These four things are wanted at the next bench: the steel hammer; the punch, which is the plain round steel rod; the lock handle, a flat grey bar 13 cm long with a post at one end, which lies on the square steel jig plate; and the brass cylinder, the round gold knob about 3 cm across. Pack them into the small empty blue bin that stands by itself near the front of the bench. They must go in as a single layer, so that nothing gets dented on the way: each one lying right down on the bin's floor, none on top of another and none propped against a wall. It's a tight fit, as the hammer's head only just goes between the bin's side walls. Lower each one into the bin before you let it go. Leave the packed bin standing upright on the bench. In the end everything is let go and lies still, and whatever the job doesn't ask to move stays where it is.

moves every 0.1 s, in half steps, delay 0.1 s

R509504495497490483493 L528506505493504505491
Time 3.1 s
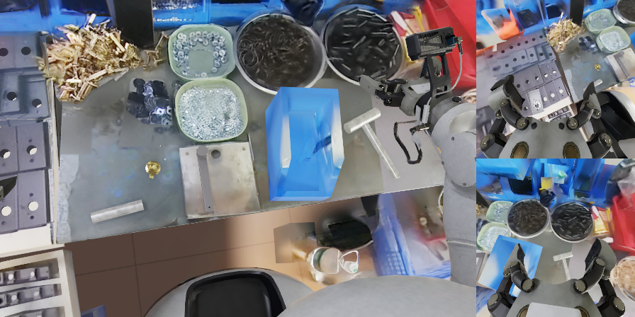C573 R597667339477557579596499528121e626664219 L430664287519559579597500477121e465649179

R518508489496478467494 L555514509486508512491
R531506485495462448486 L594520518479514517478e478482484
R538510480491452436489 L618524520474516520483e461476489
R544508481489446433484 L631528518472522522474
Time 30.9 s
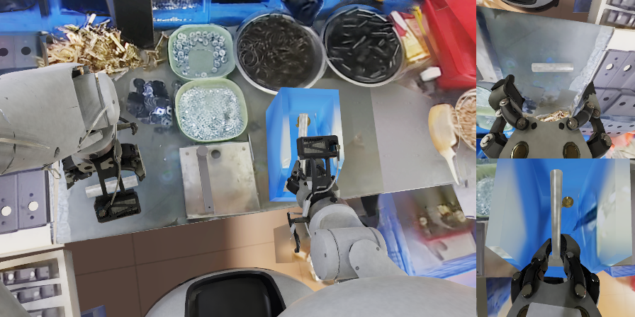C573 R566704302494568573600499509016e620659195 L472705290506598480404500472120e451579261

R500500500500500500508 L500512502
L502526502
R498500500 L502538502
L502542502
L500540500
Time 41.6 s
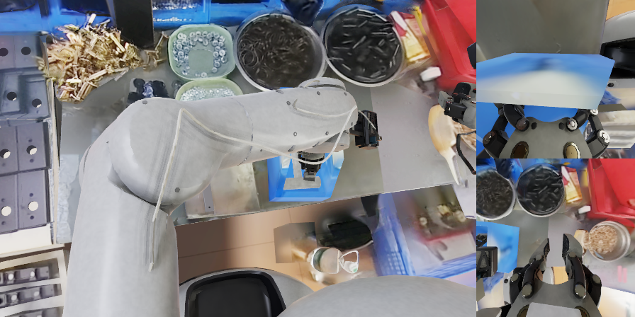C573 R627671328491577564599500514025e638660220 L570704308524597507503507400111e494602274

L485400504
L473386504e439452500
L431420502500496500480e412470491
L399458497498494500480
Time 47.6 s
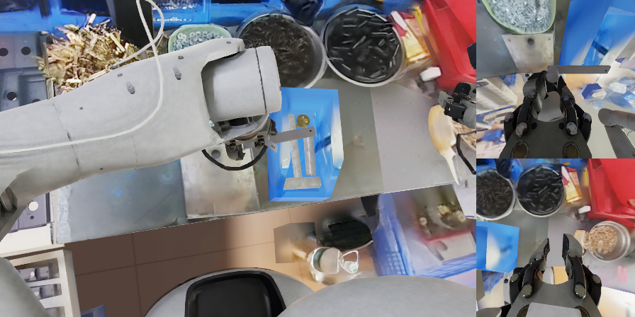C573 R627671328491577564599500514025e638660220 L536675301524597501595476519018e454594263

L555496499479372537490e668352561
L560502496480354547490e704358555
L560506494480338559490e729380547
L556510491482324570490e707472547
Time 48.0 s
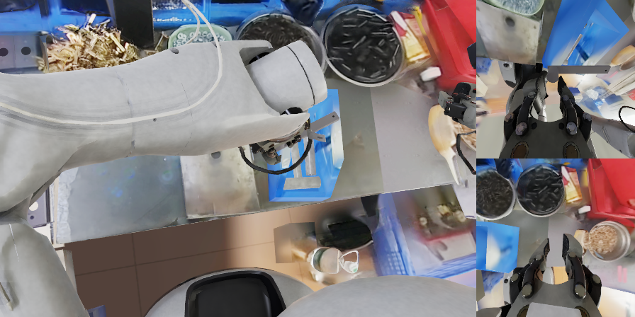C573 R627671328491577564599500514025e638660220 L550674300526596501585477548018e466583270

L557514485483314578490e690584540
L548514466479322576490e682624529
L546516433471332572490e682628517
L530514406463358563490e663610506
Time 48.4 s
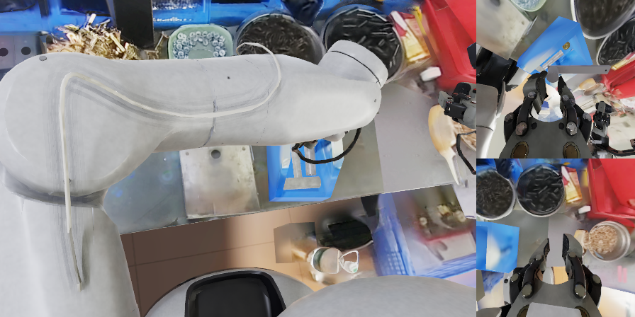C573 R627671328491577564599500514025e638660220 L561674311513598517549479585018e483584274

L523510390461390550490e638578497
L518502404466436533490e590546493
L522498457486484508490
hold
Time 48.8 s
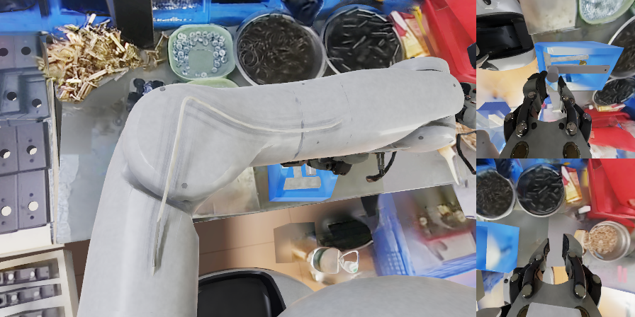C573 R627671328491577564599500514025e638660220 L565676298483598500498500600018e502596275

hold
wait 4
L500528502
L499558504500498498490
L496554499
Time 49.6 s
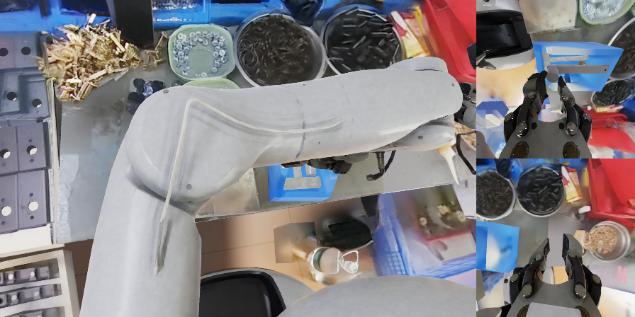C573 R627671328491577564599500514025e638660220 L565679299483599500496500600018e503598275

L496554497500498500490e502550490
L498564500502496500490e504558487
L499554492
L499546496
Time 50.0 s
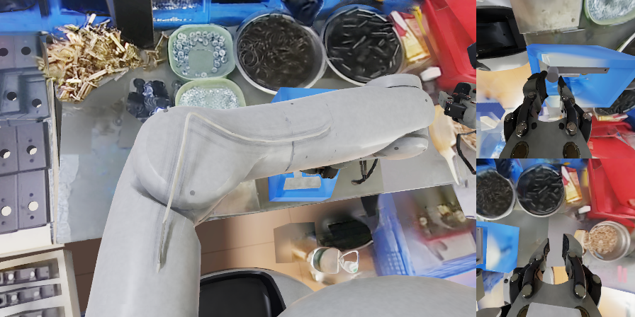C573 R627671328491577564599500514025e638660220 L564690299483599500494499600018e503606273

L498546500
L496542497500498500490
L498534498
L498528498e504526490
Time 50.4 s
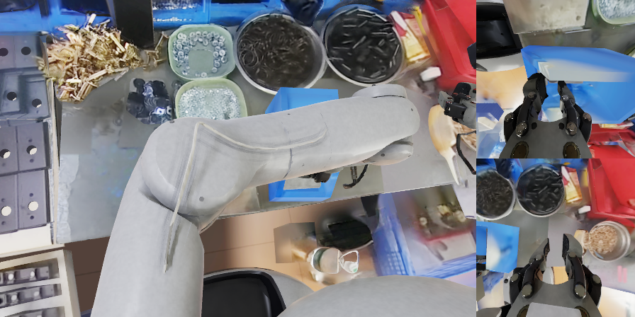C573 R627671328491577564599500514025e638660220 L564698299484599500493499600018e505610271

L496524497498498500490e504524490
L501518494
L498514498
L500514498
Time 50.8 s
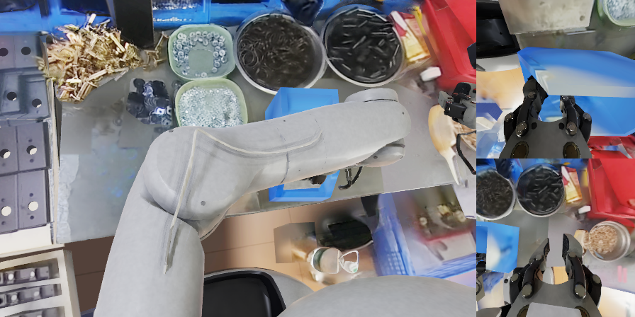C573 R627671328491577564599500514025e638660220 L564702299484599499492499600018e505614270

L498516500
L498516500
L498516498
L500510498
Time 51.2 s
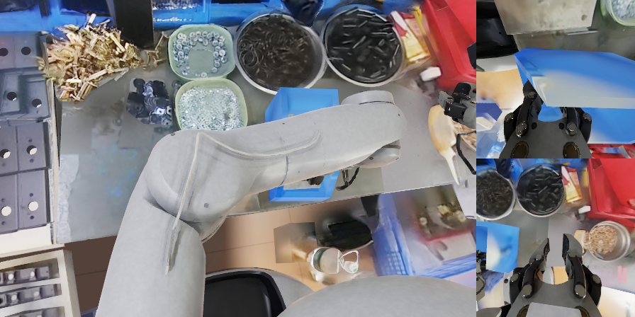C573 R627671328491577564599500514025e638660220 L564705299484599499492499600018e505615270

L500504498
hold
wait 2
L500502500500500500514
L500502500500500500511
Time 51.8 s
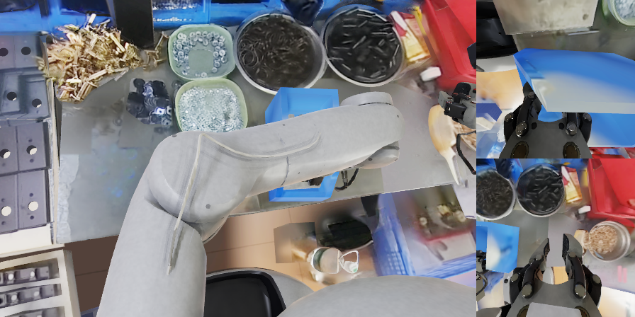C573 R627671328491577564599500514025e638660220 L564706299484599499492499600019e506615269

L500502500500500500508
hold
hold
hold
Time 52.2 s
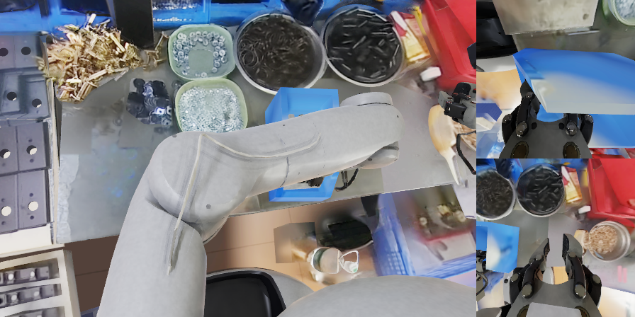C573 R627671328491577564599500514025e638660220 L564706299484599499492499600028e506615270

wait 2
L500484498
L502468498
L506436503
L507414505
L509388506502504498500
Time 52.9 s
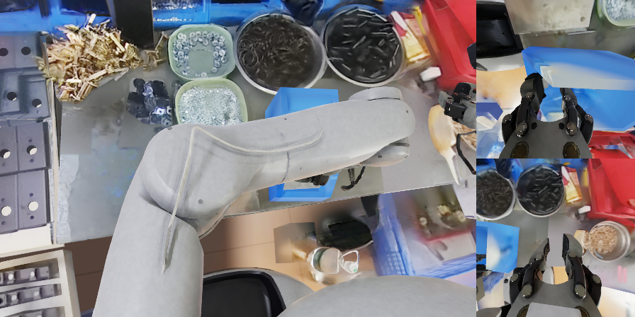C573 R627671328491577564599500514025e638660220 L564698298483599499492500600028e504611271

L508372503500508498500
L471390501501522496500
L432414505503534496500
L393458494499534496500
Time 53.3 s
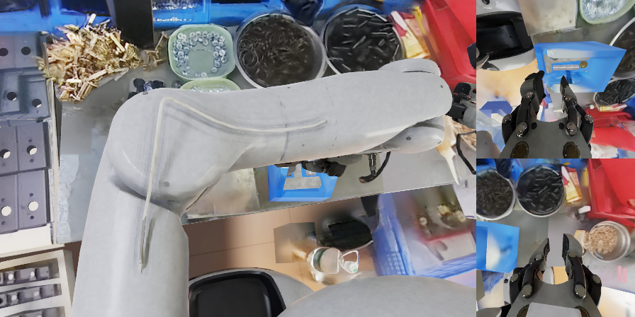C573 R627671328491577564599500514025e638660220 L561676298485599500504501600028e496598275

L378486491499532496500
L366502487498530498500
L369502484499530496500e373456462
L369502484499530496500e379450449
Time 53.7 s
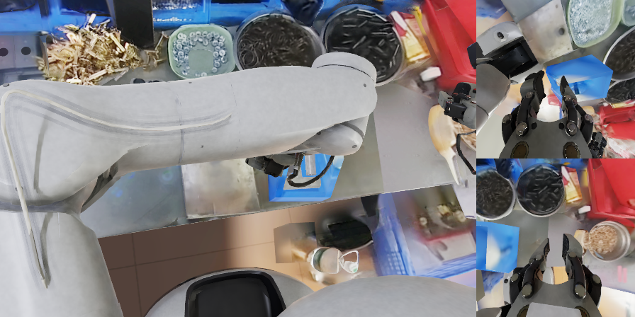C573 R627671328491577564599500514025e638660220 L537673296489599502528502596028e470593271

L362498487502532498500
L386500489500524498500
L411500487498518498500
L441500492500514498500e458476462
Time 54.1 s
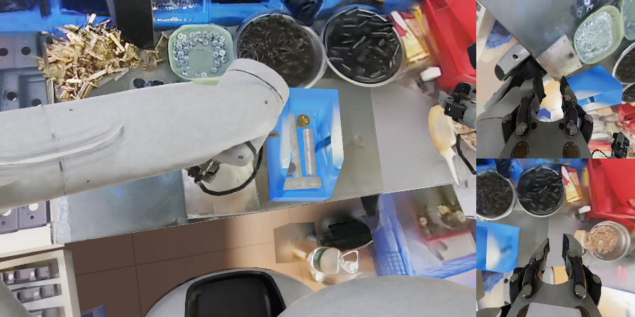C573 R627671328491577564599500514025e638660220 L512674293492600504549501587028e449587260

L461500493500508498500e476472476
L478496498
L492498501
hold
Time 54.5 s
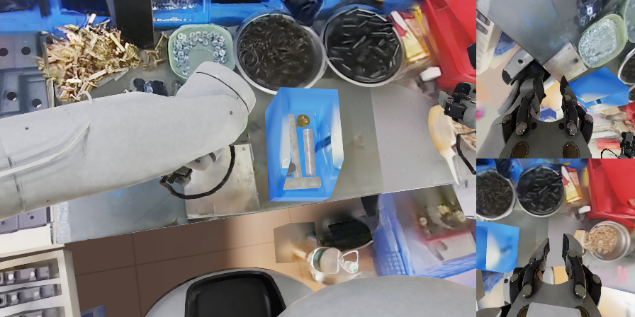C573 R627671328491577564599500514025e638660220 L505674292493600504553500585028e443584255

hold
hold
hold
hold
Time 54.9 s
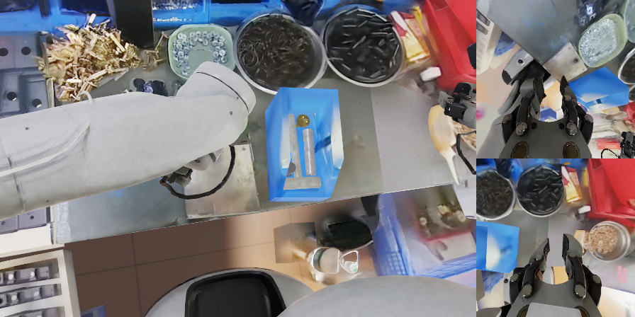C573 R627671328491577564599500514025e638660220 L505674292493600504553500585028e443584255

hold
hold
hold
hold
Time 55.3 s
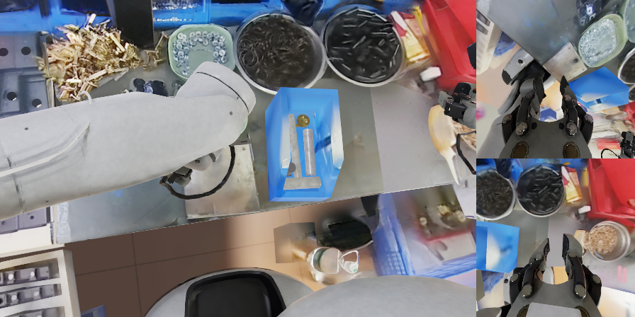C573 R627671328491577564599500514025e638660220 L505674292493600504553500585028e443584255

hold
hold
hold
hold
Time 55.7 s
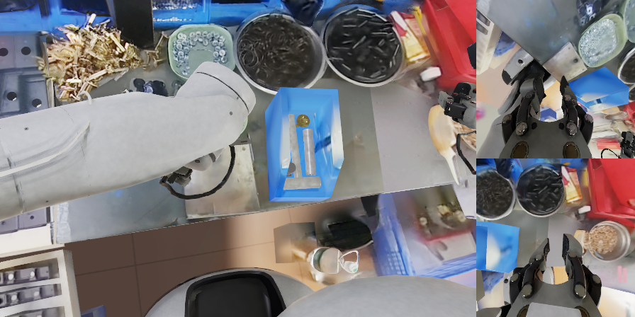C573 R627671328491577564599500514025e638660220 L505674292493600504553500585028e443584255

done
